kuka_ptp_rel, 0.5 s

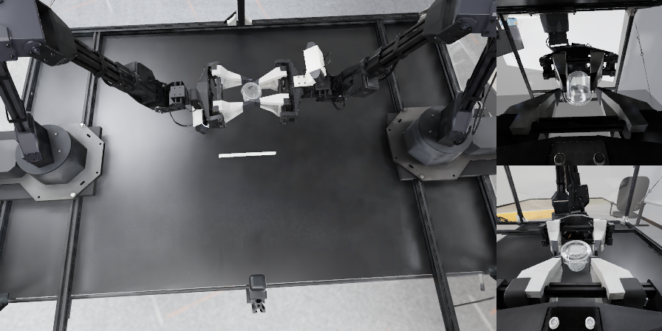R joints -23 18 50 -24 -69 9, 97 -19 131, 0 100 -1, 100 0 0, 33. L joints 19 21 45 20 -71 173, 97 -7 152, 1 -100 6, 100 1 1, 55. Camera -309 15 773, 34 -2 -94, -6 -100 0

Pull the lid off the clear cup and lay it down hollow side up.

R: GRIP(30.3)
L: PTP_REL {A1 -0.08, A2 -0.03, A3 -0.34, A4 0.08, A5 0.56, A6 -0.31}
L: GRIP(50.0)
